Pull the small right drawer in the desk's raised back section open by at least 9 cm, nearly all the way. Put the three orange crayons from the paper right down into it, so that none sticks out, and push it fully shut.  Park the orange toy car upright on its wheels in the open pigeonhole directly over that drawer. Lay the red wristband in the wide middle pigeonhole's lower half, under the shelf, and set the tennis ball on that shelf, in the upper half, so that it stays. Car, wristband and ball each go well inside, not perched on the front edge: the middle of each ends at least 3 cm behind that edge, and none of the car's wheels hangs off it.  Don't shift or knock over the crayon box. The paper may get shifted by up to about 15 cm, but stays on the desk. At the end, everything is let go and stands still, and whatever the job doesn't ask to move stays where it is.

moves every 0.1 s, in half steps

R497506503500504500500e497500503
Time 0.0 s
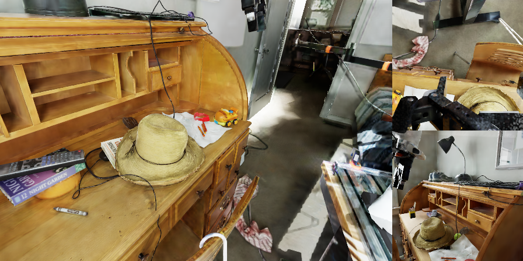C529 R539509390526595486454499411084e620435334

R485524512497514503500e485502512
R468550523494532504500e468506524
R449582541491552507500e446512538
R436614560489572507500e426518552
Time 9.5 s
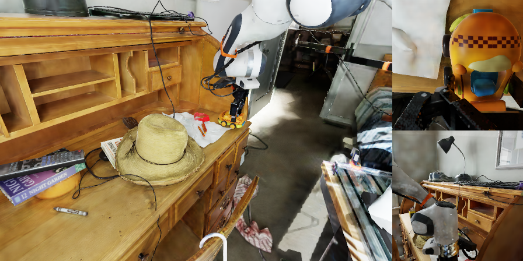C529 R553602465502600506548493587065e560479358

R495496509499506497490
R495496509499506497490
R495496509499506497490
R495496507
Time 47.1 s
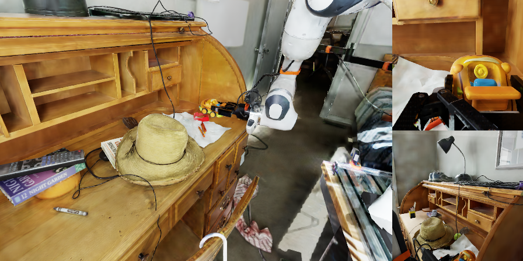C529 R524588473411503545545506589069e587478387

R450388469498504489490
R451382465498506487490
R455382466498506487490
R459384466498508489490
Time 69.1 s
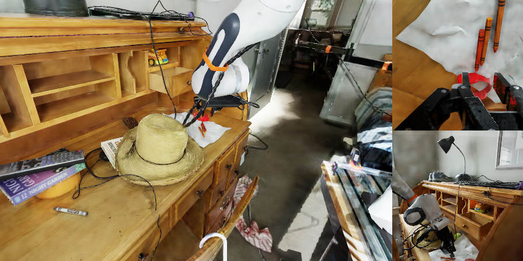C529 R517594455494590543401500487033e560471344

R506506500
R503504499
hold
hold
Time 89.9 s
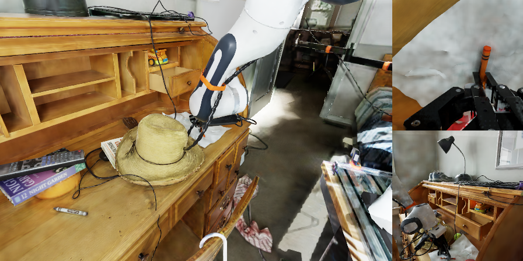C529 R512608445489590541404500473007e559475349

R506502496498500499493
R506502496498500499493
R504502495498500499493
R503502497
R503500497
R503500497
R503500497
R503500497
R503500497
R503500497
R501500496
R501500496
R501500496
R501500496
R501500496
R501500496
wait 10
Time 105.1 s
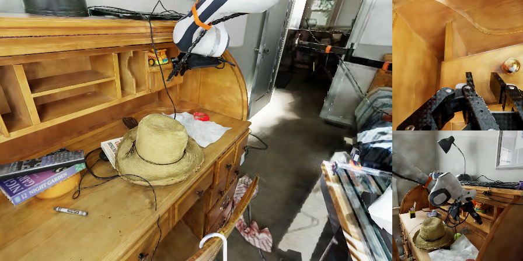C529 R483559483465579550418500443025e566473362

R479506529
R482506527
R484508526
R485508524
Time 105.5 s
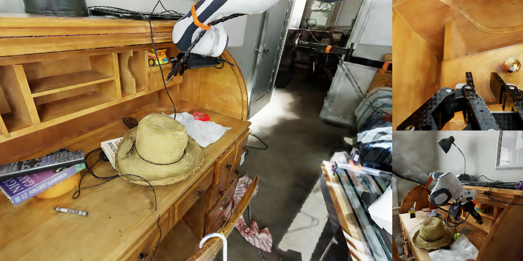C529 R482559484465579550418500443025e566474362

R485508522
R485502522
R483494517
R481486510
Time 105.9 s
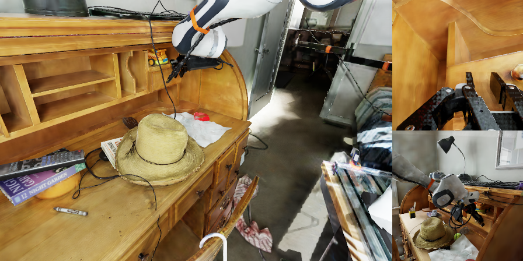C529 R482561487466580550418501443025e565476364

R484486503
R487486500
R487486500
R487486500
R512494485
R534504472
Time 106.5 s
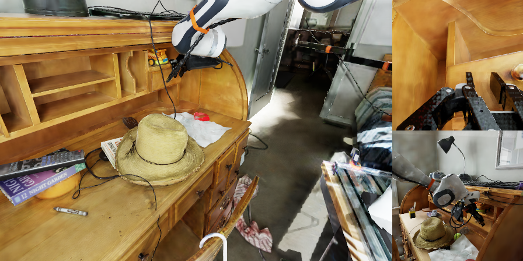C529 R482561487466580550418501443024e565477365

R557522467505500504500
R578540460506500506500
R590550456504500506500
R578534456
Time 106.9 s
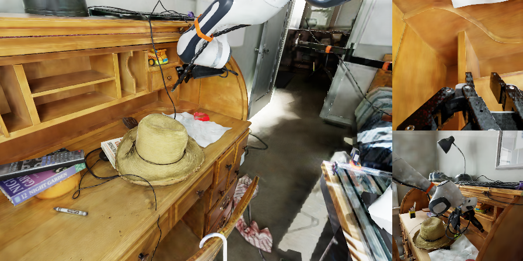C529 R490569487466578553417501445024e567476366

R575530457503498503500
R575530457505498504500
R583540458505498504500
R574530461
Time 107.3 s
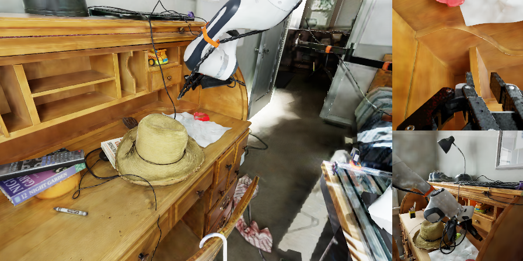C529 R498576486464576554416499446024e573474372

R576530462506498500500
R576530460508500501500
R580536457508500501500
R570530460507498498500
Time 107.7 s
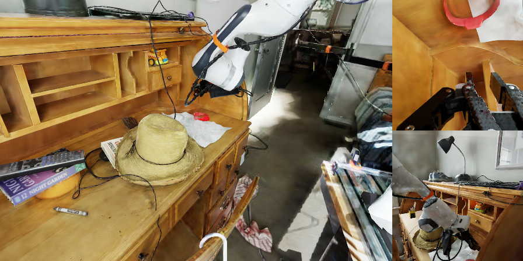C529 R506583485463574556415497447024e580474380

R562528463508496496500
R552524463508496495500
R543524463508496495500
R535520462508496495500
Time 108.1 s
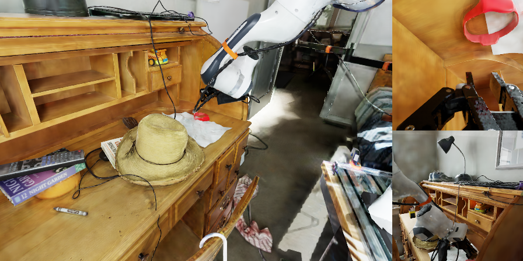C529 R515588485463573558415497448024e588476387

R530514464508496496500
R525510467506496496500
R522506468506496496500
R522504468505498498500
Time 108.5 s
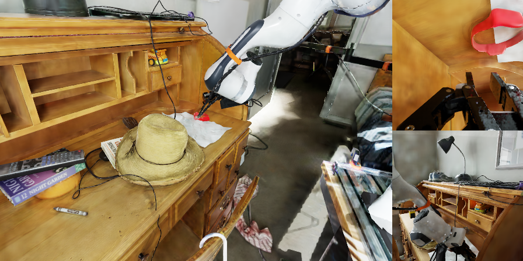C529 R518592485463572559415498448024e591478390

R521502467505498498500
R521504465
R517500466505498498500
R512496466
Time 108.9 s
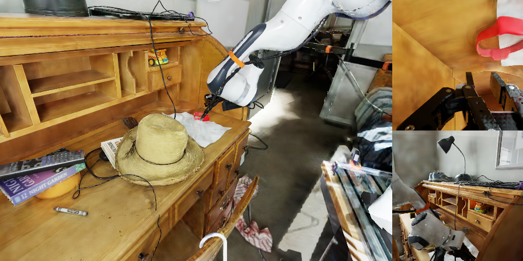C529 R520593484463571559415498448024e593479391

R508492467
R505490468e497480486
R505490468e497478486
R507490469504498495500
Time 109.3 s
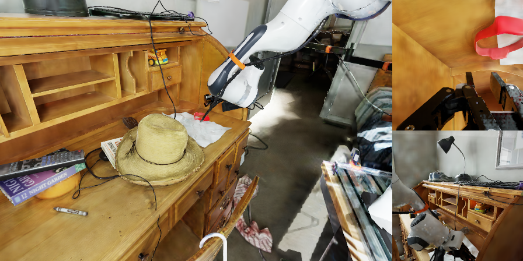C529 R520593484462571560415498448024e593479391

R511494470502498494500
R510494472
R509494480
R509496486
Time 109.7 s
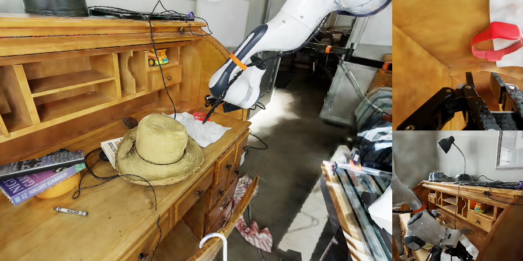C529 R521592481463570560415500447024e592477390

R506500494
hold
R497504501
R495504502
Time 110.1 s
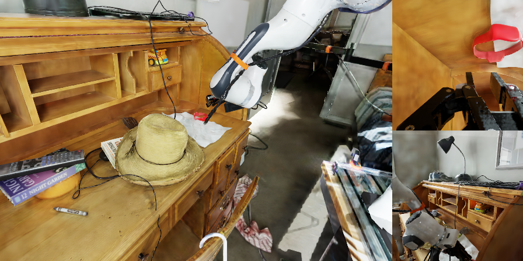C529 R522592480463571560415501447024e593475389

R495504502
R495504502
R497504503
R497504503
R497504503
R497504503
R497504503
R496504505
R496502505
R496502505
R498502506
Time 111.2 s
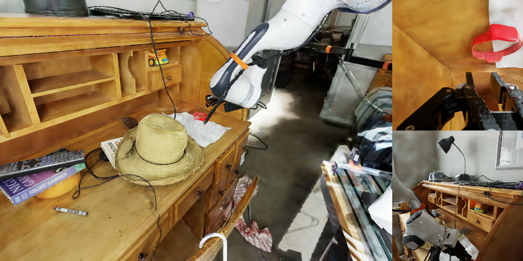C529 R521592480463571560415501447024e592476389

R499502504
hold
hold
hold
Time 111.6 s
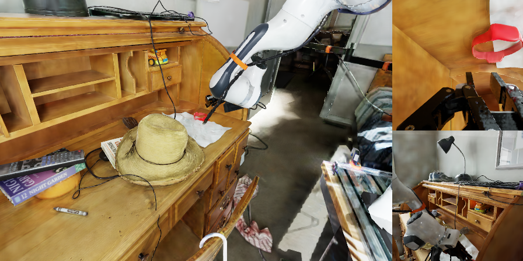C529 R521592480463571560415500447024e592476390

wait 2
R499508502
R498516506
R497534514
R495544519
R494544521
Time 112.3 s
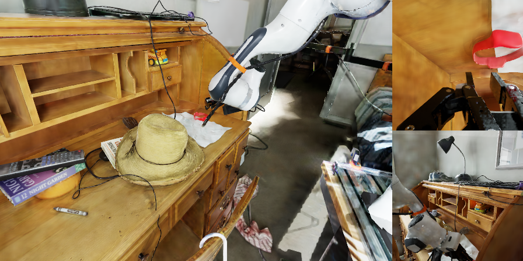C529 R521596481463572559415500447024e592479391

R494542521
R493536519
R492528516
R493520514
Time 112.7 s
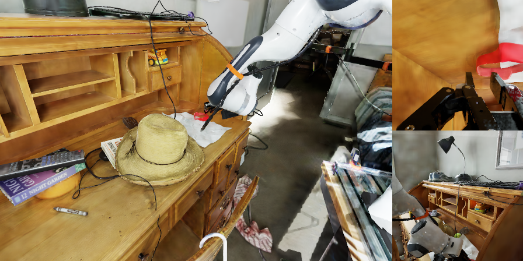C529 R520602483463572559415499448024e591485393

R494516511
R495516509
R495516509
R495514507
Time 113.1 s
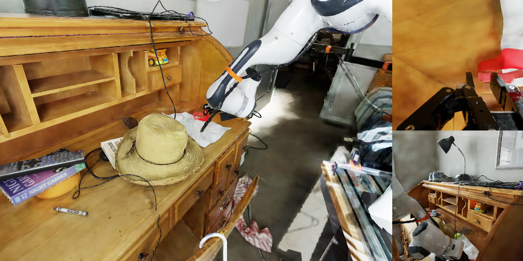C529 R520605484463572559415499448024e591487394

R495512507
R496510505
R498506506
R499504504e487504495
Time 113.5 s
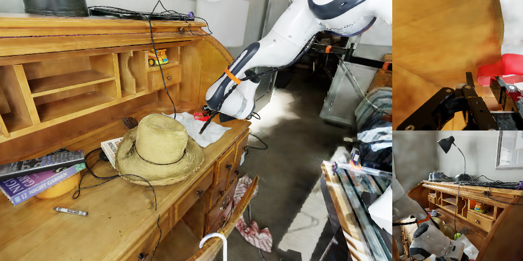C529 R519606485463572559415499447024e590489395

R501500504e488502493
hold
hold
hold
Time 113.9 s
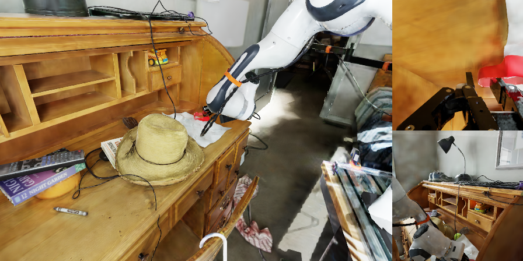C529 R519607485463571559415500447024e589489394

R500496500502500501476
R500496500502500501476
R502498501502500501479
R502498501502500501488
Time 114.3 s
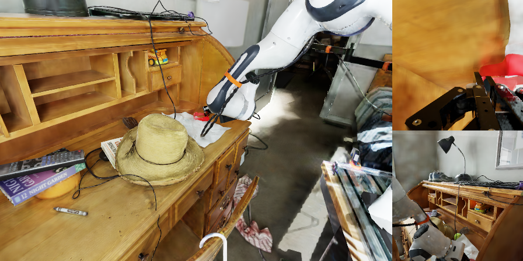C529 R519607485463571559415500447003e589489394

hold
hold
hold
hold
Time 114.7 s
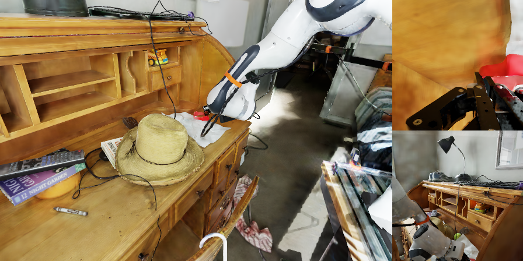C529 R519606485463571560415501447002e589489394

R501502496
R501502496
R501502496
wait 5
R501484496
R503470497
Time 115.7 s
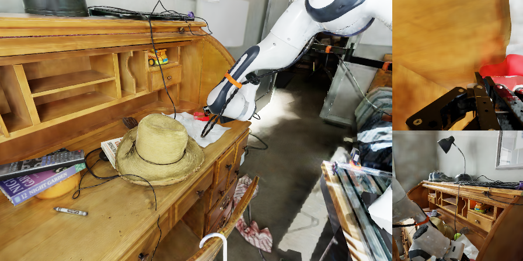C529 R519606485463571560415501447002e589490394

R500440483496498499499
R496412469495494496499
R479394435488484491499
R465388404481476487499
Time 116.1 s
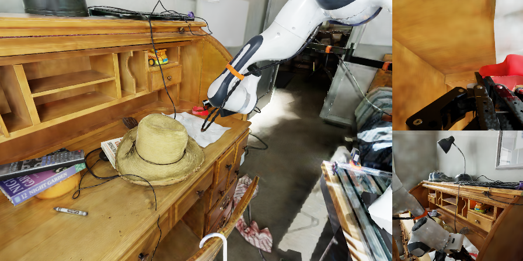C529 R516596482460571559418501443002e589481390

R456386382479470482499
R454386368478468479499
R459388366480466478499
R463390367480466478499
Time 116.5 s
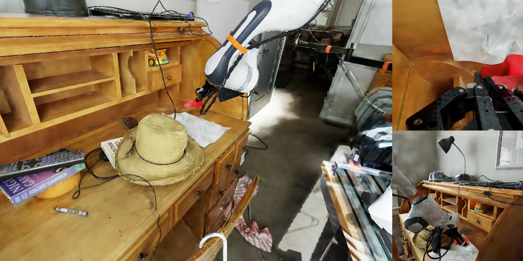C529 R505581466457578545428501431002e589464377

R462394369482468479499
R461398373483470481499
R459416385488478487499
R459436396490486492499
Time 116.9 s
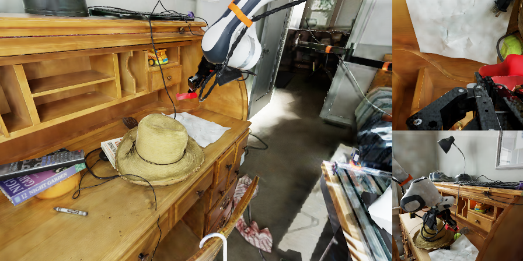C529 R497567448458584534439501421002e589453362

R461454407493490495499
R475472434495494496499
R470476436
R464476434498498499499
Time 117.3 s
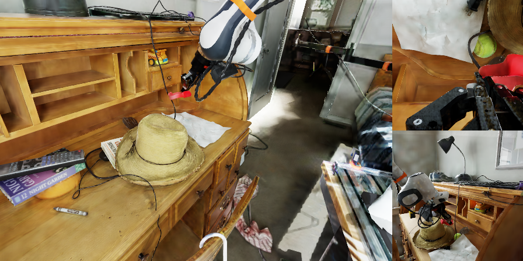C529 R492564439457585532441501419002e589450356

R453472423499500502499
R460474434
R458472434501500503499
R457470437503500503499
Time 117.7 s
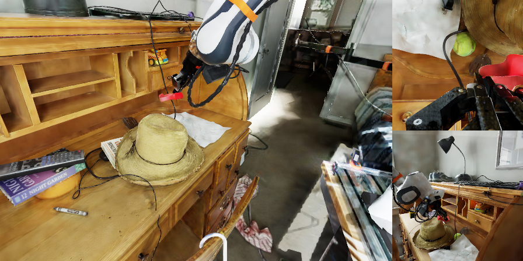C529 R484562428457585532441500419002e586449350

R451468431504500506499
R457470442504500506499
R454472441504500506499
R452472440504500506499
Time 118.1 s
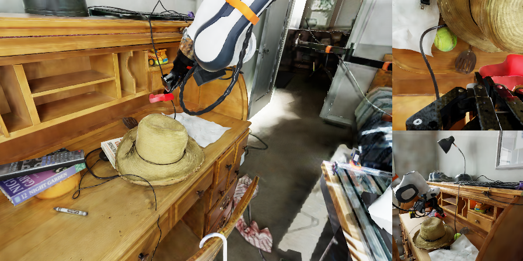C529 R477560418455583533441500419002e584448345

R443470435505500508499
R451476448504498506499
R443482452507498509499
R435488457510496514499
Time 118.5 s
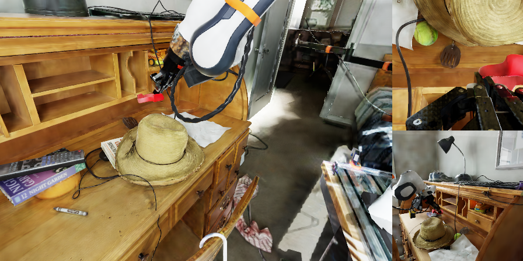C529 R470557409451581534442499419002e582448339

R420490456513496517499
R433494467510496512499
R424498470513496516499
R411494476516496521499
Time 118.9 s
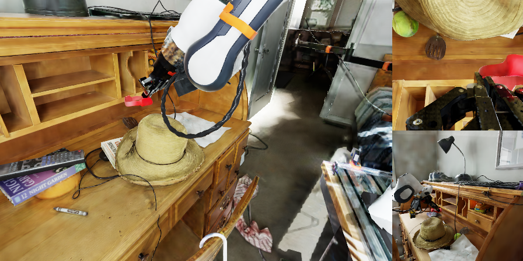C529 R462557402445575536444499417002e577451335

R396496475519494524499
R409498482516496521499
R403500480516496521499
R399498480519496524499
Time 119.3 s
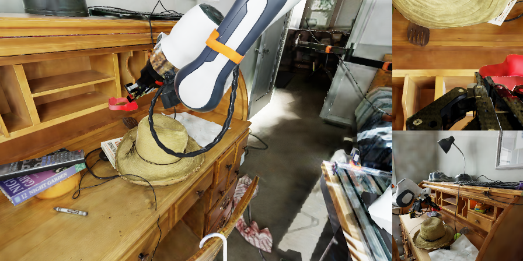C529 R451559397436566539447499415002e569458332

R392496476520496526499
R403496480517496523499
R409498480516496521499
R417494487515498518499
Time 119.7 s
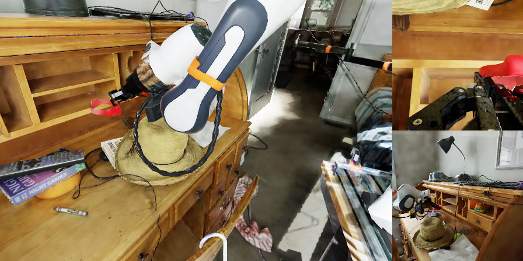C529 R441560392429557541450499414002e562466329

R425490490513498517499
R431490490512498515499
R440490491510498514499
R448490492509500512499
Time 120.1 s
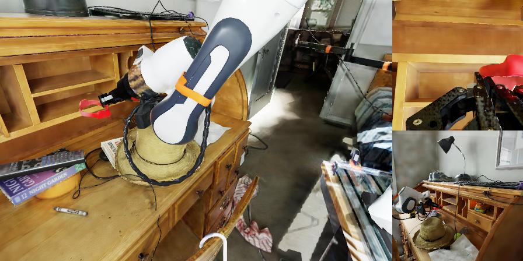C529 R435560390425551542451500413002e557472327

R451488493509500512499e474544471
R456488492509500510499
R457488491509500510499
R457490489507498509499
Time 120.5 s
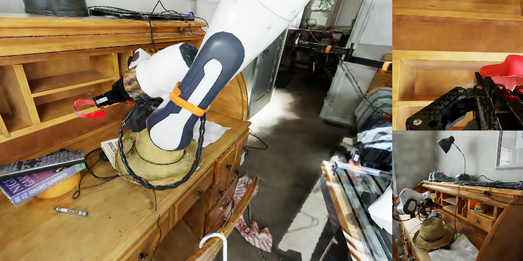C529 R431561390423548543451500413002e555476324

R461490490505498508499
R468488495506500506499
R474486497505500504499
R475486497505500504499
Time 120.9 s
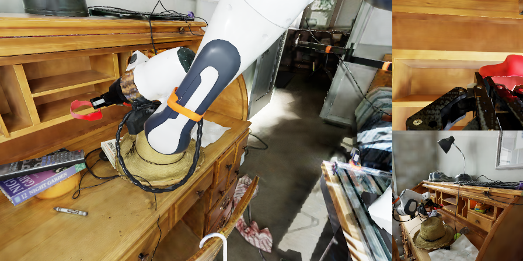C529 R430561389422546543452500412002e554478324

R478486496
R478486496
R482490496
R488496498
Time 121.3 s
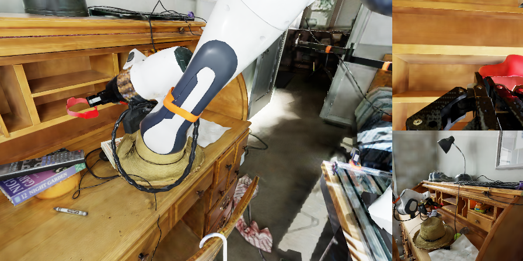C529 R427559388421544543452500412002e554479323

R494500500
hold
R502500505
R503500503
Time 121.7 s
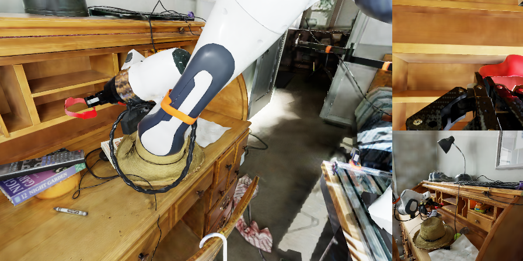C529 R427559389421543544452500413002e553480322

hold
hold
hold
hold
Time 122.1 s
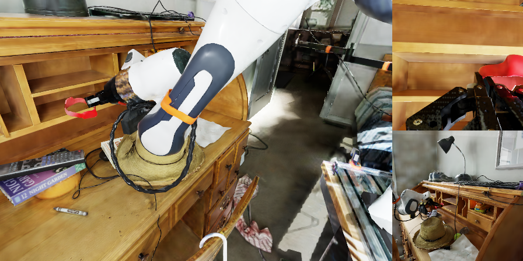C529 R427559389421543544452501412002e553480322

R494502504
R486502508
R463506520499500502499
R441508534
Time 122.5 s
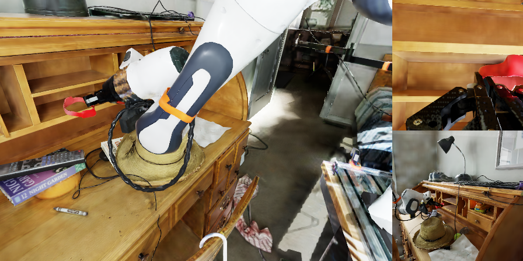C529 R425559390422544544451501413002e552481323

R425514543
R415518548502500505499
R414520543502498507499
R418520538501498509499
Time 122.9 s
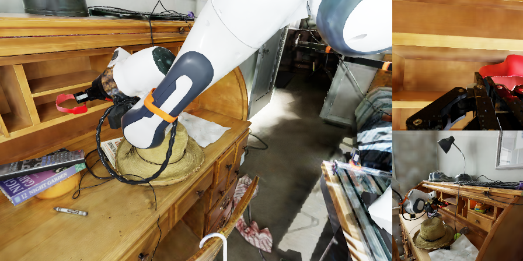C529 R416560397422543545451503413002e549489327

R435518525499498508499
R444516520497498508499
R451514518497498508499
R453512517495500507499
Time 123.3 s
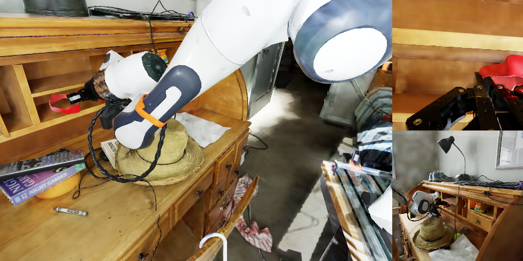C529 R409561400421541545452504412002e547497331

R465510513495500507499
R470510512495500507499
R472510511496500505499
R474510512496500505499
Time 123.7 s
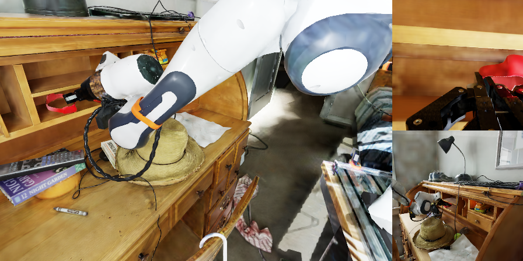C529 R406562402420540545453503412002e546502333

R474510512496500505499
R474510512496502505499
R476510513496502505499
R482510508496502505499
